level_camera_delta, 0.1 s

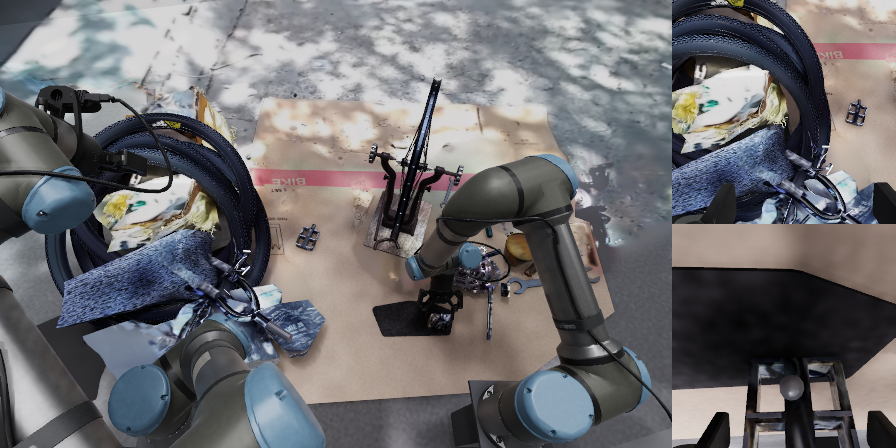R 361 1256 430, -2 73 -69, 100 -1 -4, 87. L -413 547 478, 2 88 48, 100 -2 -1, 88. Camera 1313, 0 84 55, 100 0 0

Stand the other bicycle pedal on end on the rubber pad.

R506460516500500500501
